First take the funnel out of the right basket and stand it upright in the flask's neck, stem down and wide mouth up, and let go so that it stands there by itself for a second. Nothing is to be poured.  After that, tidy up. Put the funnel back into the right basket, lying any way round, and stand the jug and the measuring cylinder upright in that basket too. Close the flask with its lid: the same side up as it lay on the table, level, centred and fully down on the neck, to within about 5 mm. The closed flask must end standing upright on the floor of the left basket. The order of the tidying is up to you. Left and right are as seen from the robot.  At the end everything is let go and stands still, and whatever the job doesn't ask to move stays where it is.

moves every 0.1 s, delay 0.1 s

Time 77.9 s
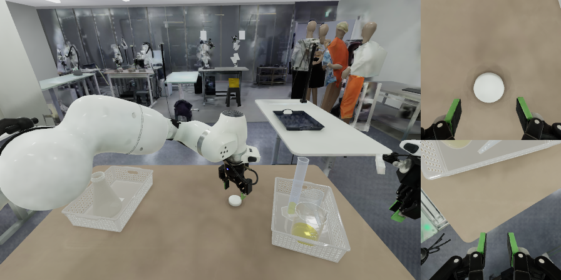C526 R630611352487599512555497583029e607520231 L523639403507599507570500428074e430543322

L502514502
L501508502
L501508501
L501509501
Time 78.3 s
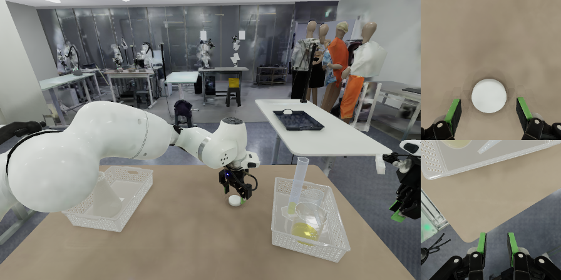C526 R630611352487599512555497583029e607520231 L524643403507599507570500428074e431546323

L501508501
L501507501
L501507502
L501505501
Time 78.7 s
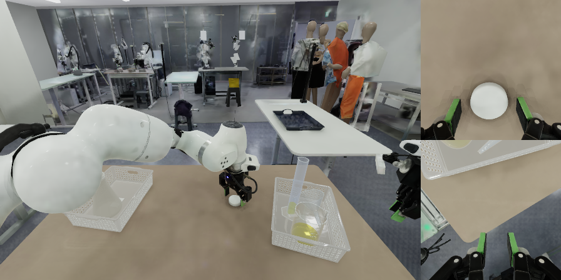C526 R630611352487599512555497583029e607520231 L524646403507599507570500428074e431547324

L501502501
hold
hold
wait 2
L500500500499500500460
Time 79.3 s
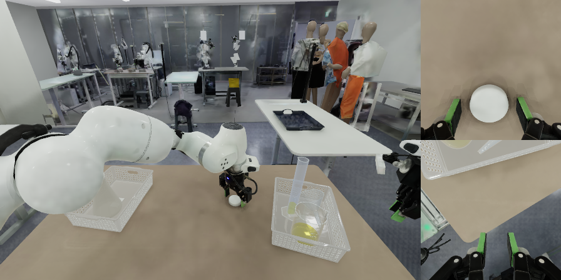C526 R630611352487599512555497583029e607520231 L524647403507599508570500428074e431547324

L500500500499500500460
L501500500500500500460
L501500500500500500460
L500500500500500500460
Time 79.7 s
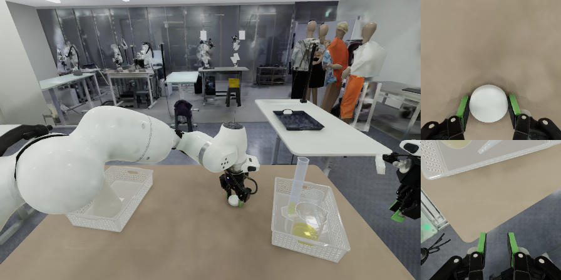C526 R630611352487599512555497583029e607520231 L524647403507599507570500428052e431547324

L499500500500500500460
L499500500500500500460
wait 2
L493488499
L487476498
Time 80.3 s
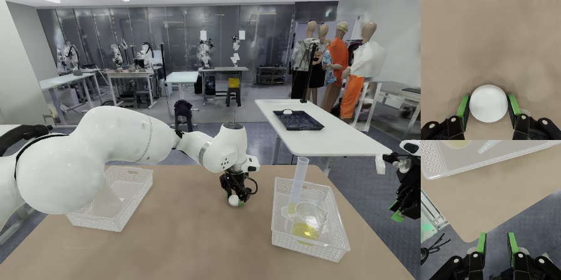C526 R630611352487599512555497583029e607520231 L524646403507599507570500428052e430545323

L476473497500499500490
L471481495
L468490495499499499490
L469488496
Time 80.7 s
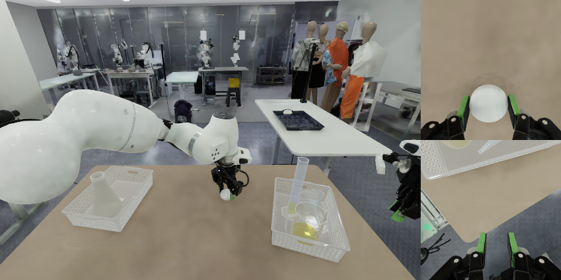C526 R630611352487599512555497583029e607520231 L513638403507600507571500429052e424537319

L469485496500499500490
L470486495
L471488495500499500490
L469487496500498499490
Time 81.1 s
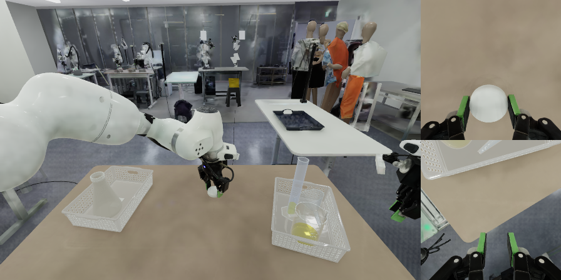C526 R630611352487599512555497583029e607520231 L500632401506600507572501431052e416528314

L468486496
L469486495
L469487495500499500490
L469487496
